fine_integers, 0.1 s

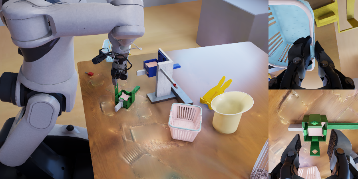R 243 53 119, -11 5 -99, 51 86 -1, 52. L 232 436 147, 2 0 -100, 10 99 0, 2. Camera 282 -989 822, 3 81 -59, 100 -3 0
24268,5259,11888,-7939,-29188,-353,5192,23214,43595,14706,1601,31171,7,195

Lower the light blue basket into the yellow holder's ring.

23889,5556,11793,-7878,-28976,-432,5336,22797,46055,14696,1099,31193,116,0
